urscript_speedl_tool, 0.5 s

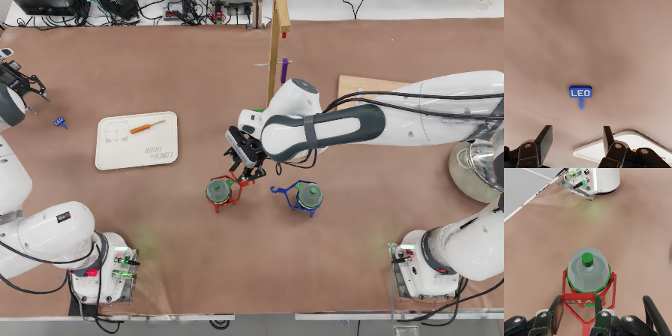R -56 855 306, -49 81 -33, -55 0 83, 35. L -797 957 613, 47 79 -39, 63 0 77, 56. Camera 1045, -1 93 36, 100 1 0

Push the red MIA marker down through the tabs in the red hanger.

speedl(in_tool([-0.001, -0.001, 0.001, 0.00, -0.01, 0.00]), a=5) # right
rq_move(255) # right
speedl(in_tool([0.000, 0.000, 0.000, 0.00, 0.00, 0.00]), a=5) # left
rq_move(85) # left
